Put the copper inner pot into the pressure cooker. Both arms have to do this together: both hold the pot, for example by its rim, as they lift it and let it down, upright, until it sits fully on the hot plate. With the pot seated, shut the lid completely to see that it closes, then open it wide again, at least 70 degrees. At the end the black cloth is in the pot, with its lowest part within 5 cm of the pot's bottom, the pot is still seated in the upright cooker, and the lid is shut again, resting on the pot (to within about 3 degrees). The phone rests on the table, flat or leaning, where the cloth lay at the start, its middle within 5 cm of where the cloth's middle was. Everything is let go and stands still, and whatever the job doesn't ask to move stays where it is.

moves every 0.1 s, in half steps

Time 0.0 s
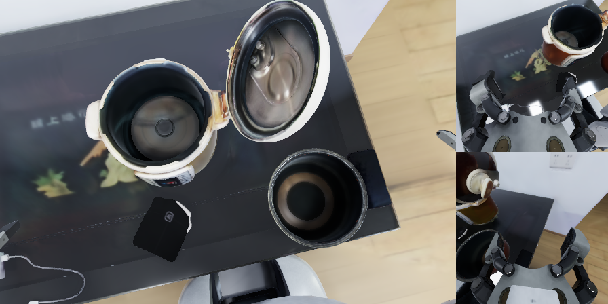C576 R611645309445525580582502556121e611667200 L393642261516557581598498482121e419648155

R494504498495498494460 L524506509497510503460
R488510499491496489460 L549514518494520505460
R480516498486492483460e558466480 L584522535495534511460e465460490
R473522498481488478460e574452476 L604528545495540515460e454450493
R470532495479486473472 L618540547496544520472
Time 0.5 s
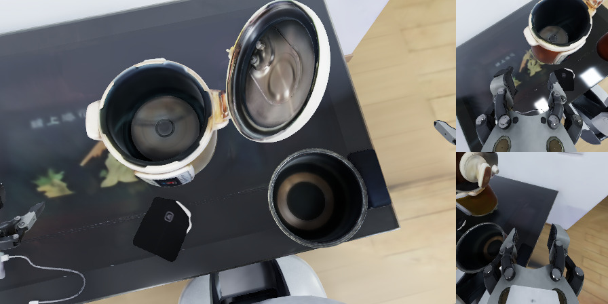C576 R607648309445540573579499561059e620661197 L410647268529561574592505460059e414643155

R468530495479486473486 L623540551500542521486
R468530497480486475500e567446499 L627534552506542523500
R468530497481486478500e573436501 L628530548512542524500
R466538494480486475500 L629532542514544523500
R464538496482486476500 L633532537514544523500e485502552
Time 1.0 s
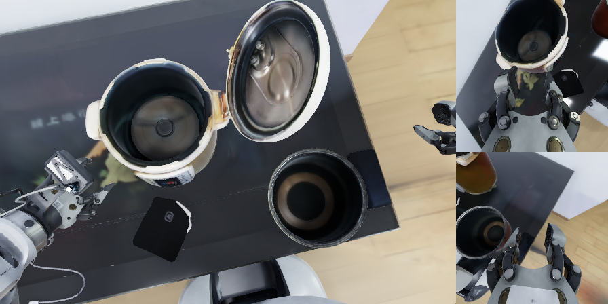C576 R599657308448562559572494569051e634649199 L440657280540563566568527432051e410644165

R460536495483486478500 L636534527514546523500e482498555
R460536495483486480500e548440529 L635536517514550525500
R460536495483486480500e549434531 L636536505512552524500
R461542491483486478500 L638532499510554522500e498508577
R458542488487488482500 L634528485508556523500e493496581
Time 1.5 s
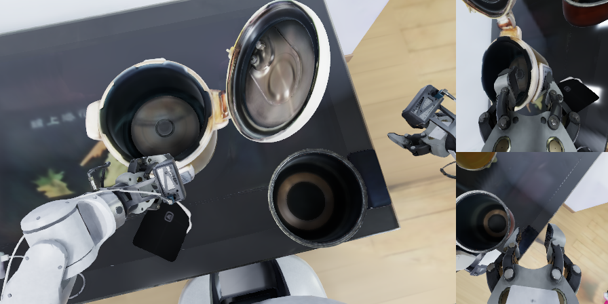C576 R590666306454578544563494577051e643638207 L474666282553567552525546415051e409646182

R454538486489488482500 L622532473505558526500
R453536484488490484500e527442543 L620532466503558524500
R455534485490490485500e528434548 L619530464501556523500
R456536479490490485500 L613530456501556525500
R455536476490490485500 L608530450500558527500e500430634
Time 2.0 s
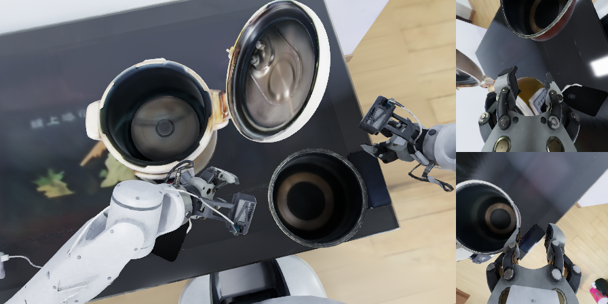C576 R578675303462586533557494582051e648626218 L503675272556579525472546416051e411640207

R454536478492492485500 L606534446500558527500e522424640
R457536477492492485500 L600536444500558527500
R465538477494492486500 L594538442498556527500
R465534484497494489500 L589538445497552526500e587422623
R465528490e476570510 L564536460498538520500
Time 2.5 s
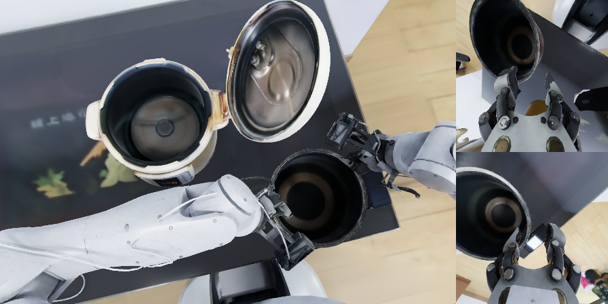C576 R570685297471592527552492585051e647622228 L527684258544590499428534439051e423624237

R473522494 L541534474502526513500
R488514497 L517522486500512506500
R497508497 L506508495e511484512
Le502486507
hold
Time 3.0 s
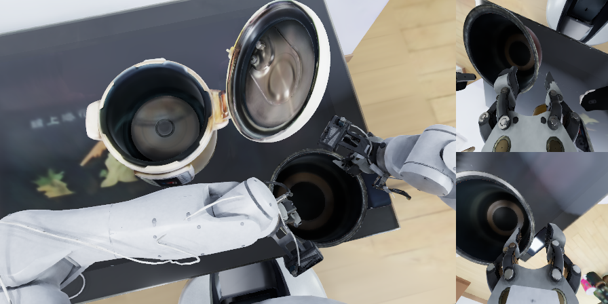C576 R567687297470592526552493585051e645627228 L531687256539592496422531445051e429621243

hold
hold
R503518497 L506518495
R508538494 L510536495
R509556490 L507554490e513504506
R507564492 L504562493e512496508
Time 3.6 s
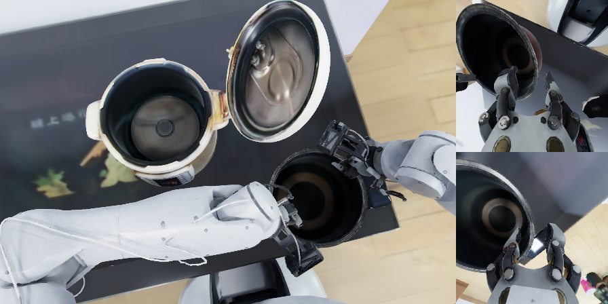C576 R569695297470591527552492585051e645628227 L533695255540591496423532445051e431622243

R502542494 L496540499
R497516495 L496514499
hold
hold
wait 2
R500498500498500499460 L500500500500500500460
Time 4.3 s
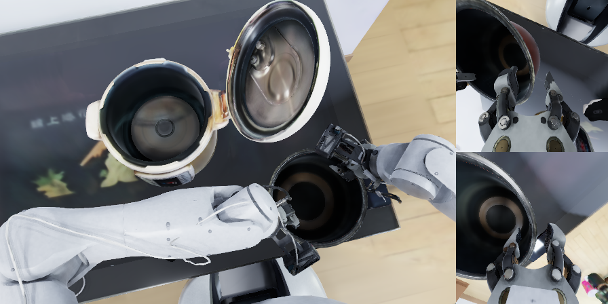C576 R569698296470592526552493585045e645630226 L532698255539592496422531445045e432621244

R500498500498500499460 L500500500500500500460
R500500500500500500462 L500500500500500500461e506466514
R500502500500500500481 L498502499500500500480e509454519
R492486493500502500485 L480488496501504502482
R483472487498504499485 L469472493499504502482
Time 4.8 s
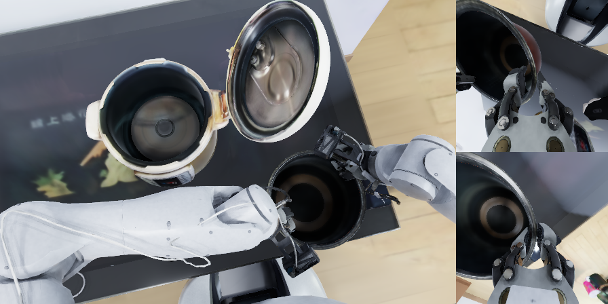C576 R567697294469592525553495585017e644631227 L531696253539592495421531447018e431615245

R459464476498508499485 L442464485498506501483
R441466468498510499490 L420464481496508501490e439420480
R423474457498510499490 L402470471496510501490e428414468
R414476454499510502490 L392474470498510501490
R408482450498510501490 L389482465495508503490
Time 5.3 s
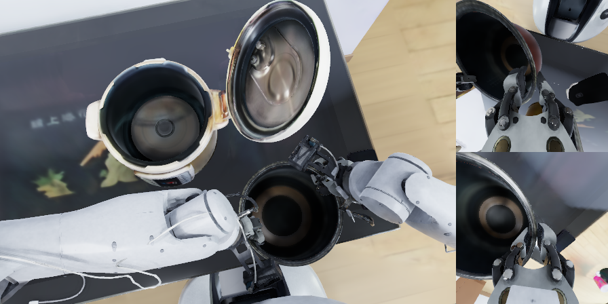C576 R551691284472593525561497579017e636642231 L511688247539592488416530454018e415602236

R406486450498510501490e439550551 L389486465493508502490
R402490450498506501490e439528572 L388492463496504501490e433438424
R401492454498502499490 L391494460496502501490e439438417
R397492468501494498490 L395498459498494499490
R395492482503486497490 L405500462499486498490
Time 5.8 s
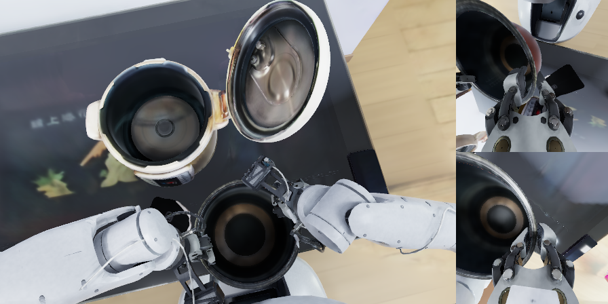C576 R526690272473593523564499577016e620645250 L485687237538591485415528456018e399592216

R416458509505484497490 L427468485499484496490e460464401
R437426531506484495490 L447436510501486496490e476456418
R459398548507494496490e452382599 L460410536503492497490
R470392545507500496490 L467402542503498497490
R475388549507504496490 L467398549505502497490
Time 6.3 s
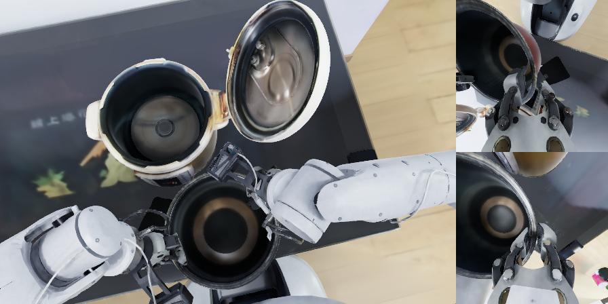C576 R512671277474594522559498581017e606624272 L473670239540591487418530451018e394584199

R476390547507504498490 L467396549
R476392547507506498490 L466398551503504497490
R476394547505506497490e471388521 L464398550e514446489
R468398551505504497490 L458402552504502499490e515442490
R461400555506504500490 L453406555506502500490
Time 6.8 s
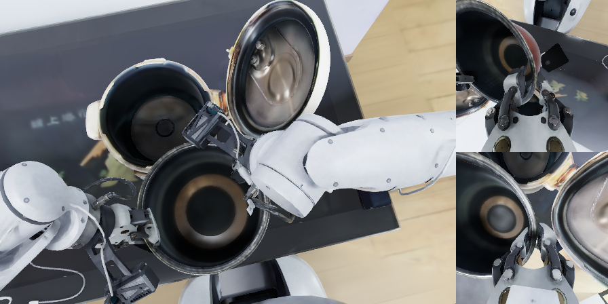C576 R505646287475594525561495579017e597600279 L464646251541590487417531454018e395575195

R447420560506500500490 L444424555506498500490
R437434567508496500490 L438442557506494500490
R428464575506492500490e437456502 L435468558506490502490
R424484580506490502490e435464500 L434488562506488502490e514470508
R433500587506492502490 L439502572506492502490e521466527
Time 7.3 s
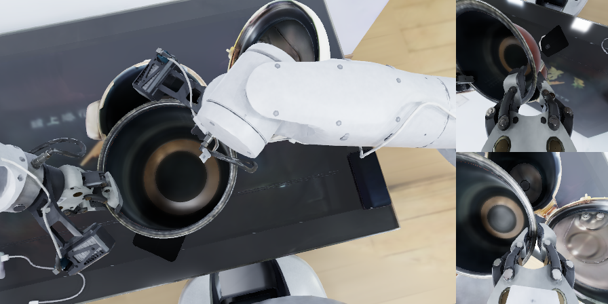C576 R488636305472592528556492583017e582590280 L450637266541591494420533450018e398569197

R438508590504494501490 L441506579504492501490
R449512596 L447508589
R455514597e428492491 L452506594499500502490
R464512600498504499490e425492486 L456504602
R472512602498506499490 L461504605498504501490
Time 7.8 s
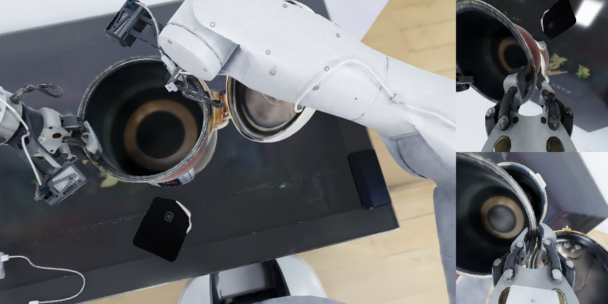C576 R476639329471592528554492584017e565590278 L439639289540592495420532449018e406567214

R478522589498506499490 L466512596
R481532578498508499490 L469522585498506501490
R488536549 L476528553
R493538525 L485530529
R495522509 L491514510
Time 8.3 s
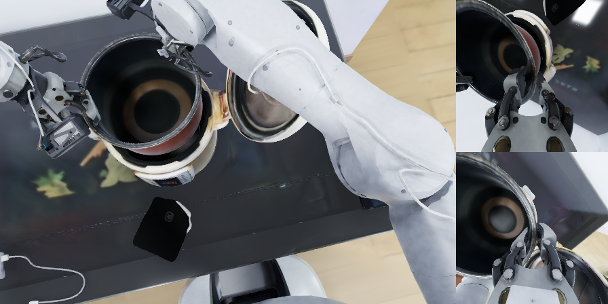C576 R473646343472592527557493582016e549594273 L435647304540592492419531449018e415573231

R499506504 L493498504
L493488502
L494486500
L494486500e507484498
L496488501
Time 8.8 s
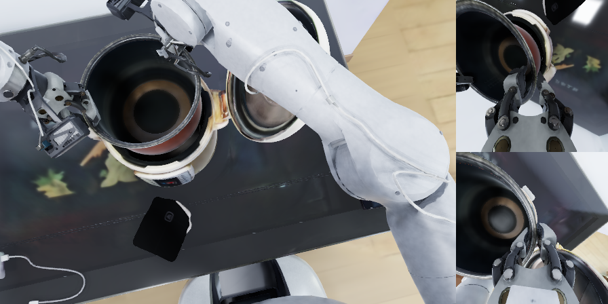C576 R472647343472592528557493582016e548595273 L434647304540592492419531450018e416573232

L496492501
L496496501
L498496501
hold
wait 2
R500518500499500502490 L498516499
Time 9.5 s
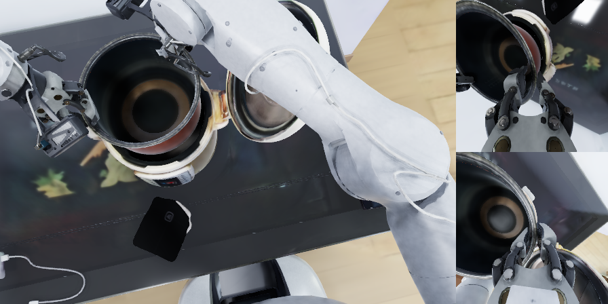C576 R472647343472592528557493582016e548595273 L434647304539592493419531451017e416573232

R498534499501500504490 L496532499501498502490
R501550498 L499546498
R500552500 L498550499501498502490
R499552502 L498550501
R500550500 L498548499
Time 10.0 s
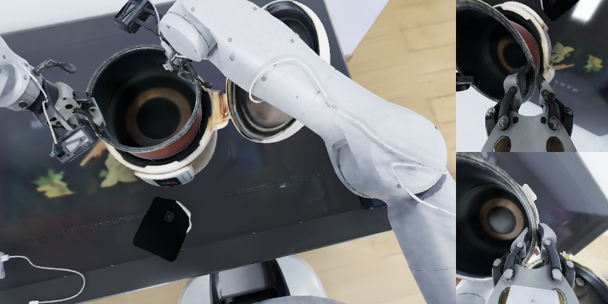C576 R472657343470591528557494582017e551600275 L434657304537593494418530450017e415576232

R500550500 L498548499
R500550500499498502490 L498548499
R501548502 L500548500
R501546502 L499546502
R501536502 L497536503
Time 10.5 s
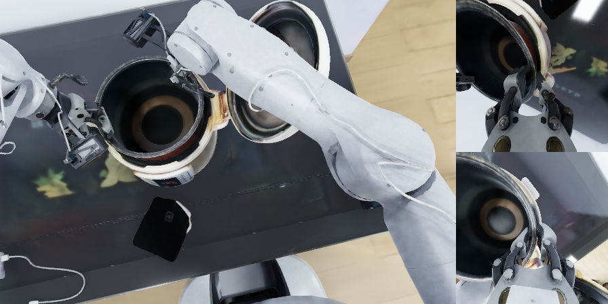C576 R472668343469591527556494582017e551605275 L434667303538592493418530451017e415581234

R499528502 L497528503
R499522502 L497522503e507502506
R499520502 L495522503e507500506
R499512502 L495512503
R499504502 L495506503
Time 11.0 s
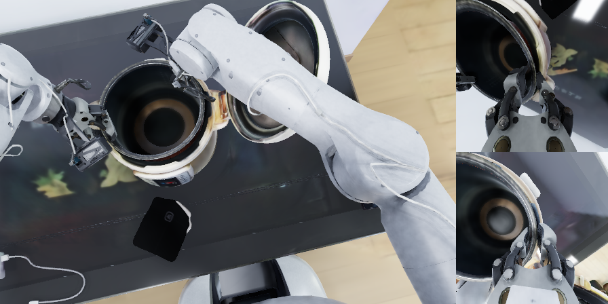C576 R472672343469591527556494582017e551607274 L434671303538592493419530450017e415582235

R499504502 L495504503
R499504502 L495504503
R499504502 L495504503
R499504502 L494504505
R499504502 L495504503
R499504502 L495504503
R499504502 L495504503
R499504502 L495504503
R499504502 L495504503
R499504502 L494504505
R499504502 L494504505
R498500499502502501514 L498500501501498502516
R497496495502502501509 L500496500501498502516
R496476491501500502507 L494486500501500502513
R499456489503500505500 L497480495
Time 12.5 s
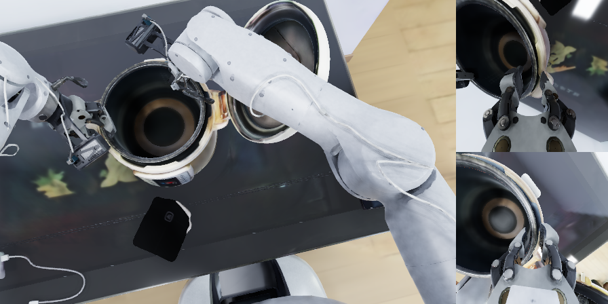C576 R472670342469591529557493582025e555607276 L432669304536593495418529450031e415580234

R495436459507500512500 L488462490
R494428429511498520500 L482446484
R494436400514496529500 L467450470499498502500
R502448388518498537500 L459462457498496506500
R512470372519498543500e623568499 L457494440500494508500
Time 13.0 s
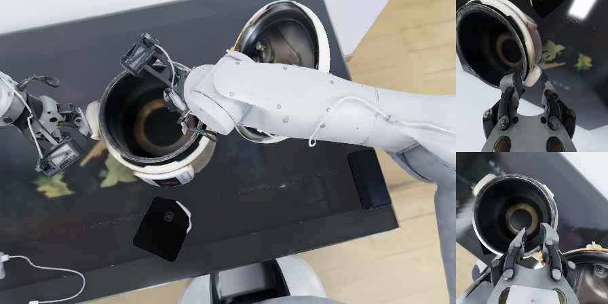C576 R470654322450576542559495580025e579607280 L423659298533594496419526448031e411573226

R519484364519498547500e615596484 L465518429499492510500
R529506367515500555500 L490542422497492510500
R537516373515502556500 L511550426499492510500
R554534393513504554500 L532554434498494508500
R560544403511504553500 L540554441498494508500
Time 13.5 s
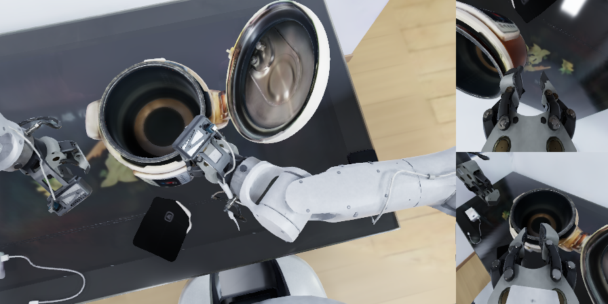C576 R477652294422532554559509580025e605633269 L421669282522598499421517441031e403571213

R573560423505506554500e603614370 L549554448498494508500
R575564435503504555500e594592363 L554554451498496506500
R587568461501506554500 L559552457496496505500
R588568476501508554500 L562554458496496505500
R592560498499508554500 L563554462496496505500
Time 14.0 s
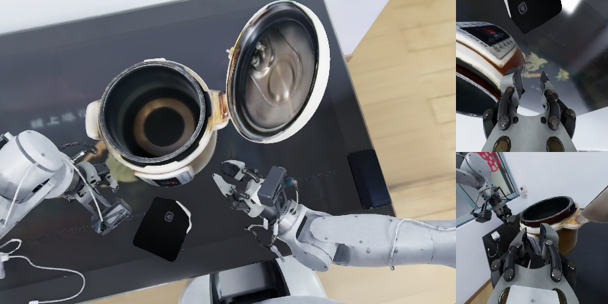C576 R496662282419484557549534580025e622650242 L432681274513599501424510436031e401574213

R590554507497506553500 L566554461496496505500
R591540531494506555500 L566556465496496505500e517510541
R588534542492504556500e485530466 L571558465494496505500e527508552
R588516563492502556500e476532476 L566560465494498507500
R587510573490502555500 L569564464496498507500
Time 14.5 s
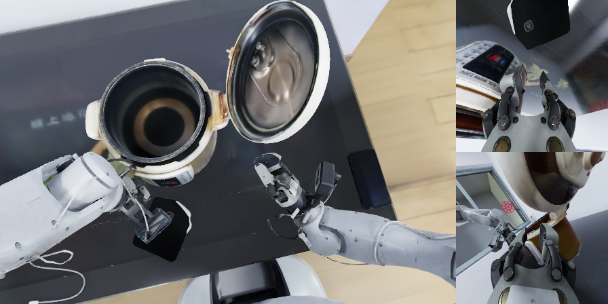C576 R519668291437449559525558577025e621656234 L446694269505600502427505432031e405579222

R586494592488502555500 L574568468496496505500
R580482603488500555500 L578572469494496505500e551530573
R570468608489498551500e469518507 L572572473495498503500e562528574
R561464603489496545500e471514508 L561568476496500505500
R546470578490500533500 L544554478494498505500
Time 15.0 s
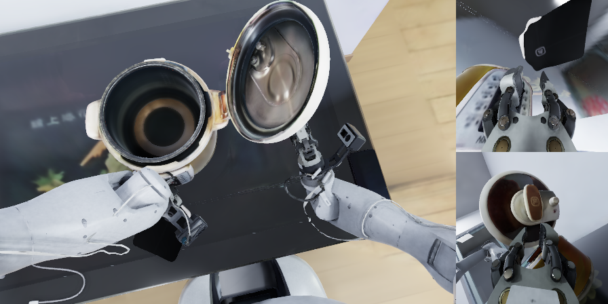C576 R537663315462434564494571570025e615659237 L461710266500600502429501429031e415587236

R531476557494500521500 L537540480
R512486529497498512500 L520522487
R505494512 L512510487
L505504489
L505504489
L505504489
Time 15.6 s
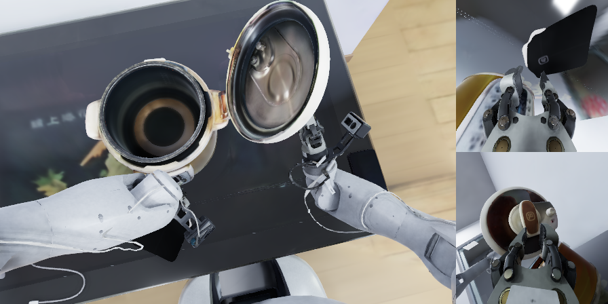C576 R540661320466433566489572568025e613659239 L464713265500600501430500429031e418591239

L505504489
L503504490
L502502494
L501500496
hold
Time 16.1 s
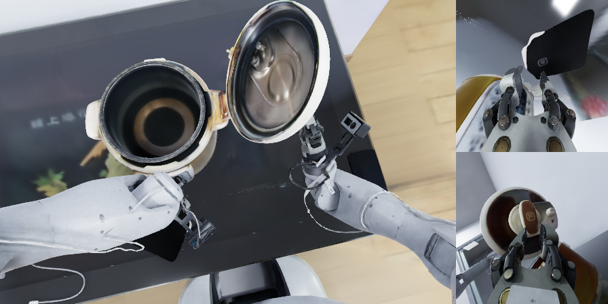C576 R540661320466433566488572568025e613659239 L465714264500600500430500429031e419591240

hold
hold
hold
R500498500500500500540 L500500500500500500539
R500498500500500500540 L500500500500500500539
R496488507506502502540 L502514499500498500527
